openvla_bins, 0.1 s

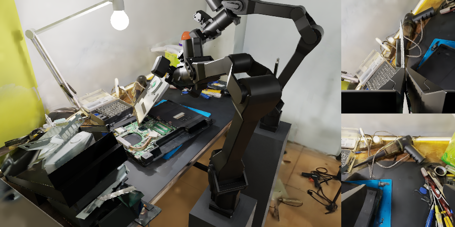R 92 -277 1095, -63 39 67, 53 -41 74, 86. L -6 -118 957, -46 -2 89, 80 42 43, 1. Camera 594, 0 -86 -51

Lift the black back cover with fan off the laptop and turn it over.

130 127 125 127 129 127 255 129 133 134 125 127 139 0
